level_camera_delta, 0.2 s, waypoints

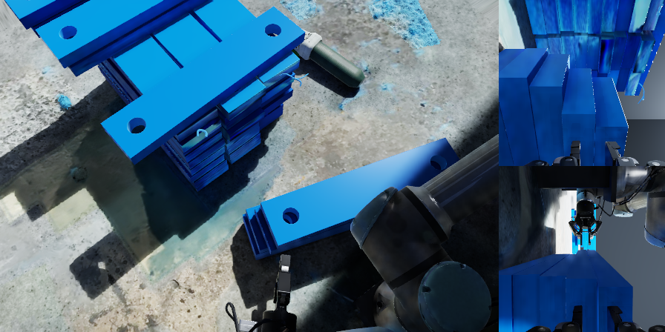R 556 969 437, -95 -1 -31, 1 -100 0, 25. L 83 969 199, 12 1 99, 0 -100 1, 26. Camera 1100, 0 91 42, 100 0 0

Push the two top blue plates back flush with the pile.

R500500500500500500497 L500500500500500500483
